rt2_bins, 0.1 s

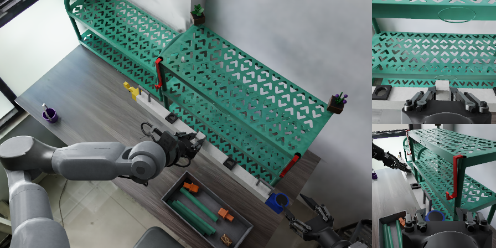R 511 -142 363, 38 79 -48, 90 -44 0, 64. L 527 193 305, 75 -7 -66, -6 -100 4, 26. Camera 155 -40 1320, 34 27 -90, 62 -79 0

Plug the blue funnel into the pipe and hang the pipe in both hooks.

0 130 125 131 128 128 128 73 127 125 129 128 128 128 255
